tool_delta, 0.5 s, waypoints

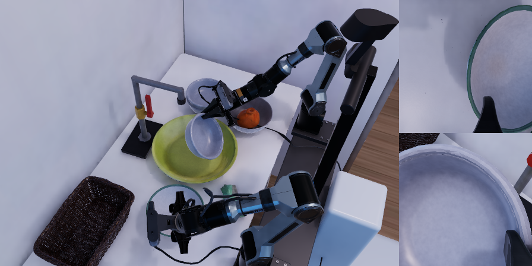R 21 1000 889, -88 43 -22, -34 -22 91, 8. L -66 1019 497, -24 88 41, -9 -44 89, 50. Camera 1186, 0 78 63, 100 0 0

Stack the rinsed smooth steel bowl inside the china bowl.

R489496504501480534492 L477551502502491514501
